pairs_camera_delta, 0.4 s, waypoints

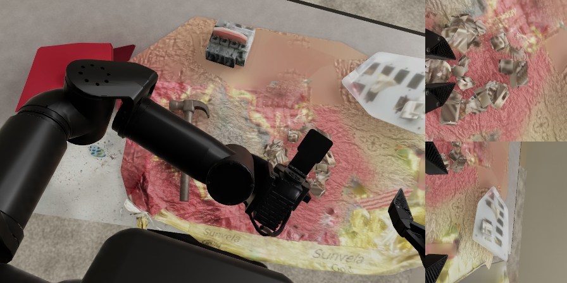R 403 94 671, 12 -64 76, 99 13 -4, 103. L 186 82 829, 30 -6 95, 80 56 -22, 33. Camera 859, 0 -26 -97

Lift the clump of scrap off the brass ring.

L: position x=-5 y=-2 z=-8 rotation rx=-0.6 ry=-1.4 rz=+0.9 grip=-33
